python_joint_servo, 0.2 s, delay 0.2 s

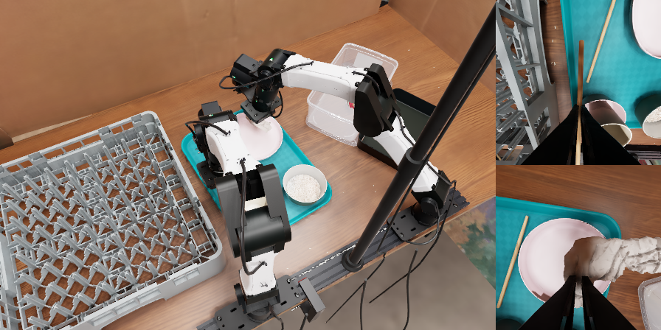R joints 31 140 128 -68 5 19, 460 5 78, 22 3 -98, 20 -98 1, 5. L joints -10 94 69 -63 -2 -12, 292 197 109, 5 1 -100, 0 -100 -1, 6. Camera -155 363 941, 47 -25 -84, -47 -88 0
right.servo_j([0.540, 2.438, 2.237, -1.187, 0.082, 0.332])
right.gripper.move(0.005)
left.servo_j([-0.180, 1.634, 1.206, -1.094, -0.033, -0.204])
left.gripper.move(0.006)

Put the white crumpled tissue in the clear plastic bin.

right.servo_j([0.542, 2.423, 2.248, -1.197, 0.086, 0.332])
right.gripper.move(0.000)
left.servo_j([-0.168, 1.598, 1.270, -1.140, -0.031, -0.192])
left.gripper.move(0.000)
